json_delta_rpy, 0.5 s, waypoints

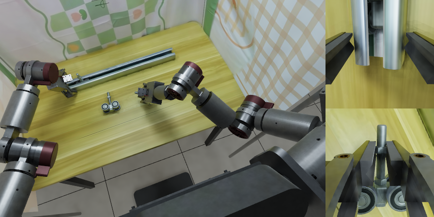R 477 -25 66, 52 23 -82, 81 -45 38, 12. L 652 266 28, 34 -16 -93, -94 -2 -34, 59. Camera 20 40 954, 37 -14 -92, -34 -94 0

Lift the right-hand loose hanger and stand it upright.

{"right": {"position": {"x": 1.0, "y": 11.0, "z": 8.5}, "rotation": {"roll": 13.3, "pitch": -6.2, "yaw": -15.5}, "grip": 0.00}, "left": {"position": {"x": 0.3, "y": -0.1, "z": 0.1}, "grip": 0.62}}
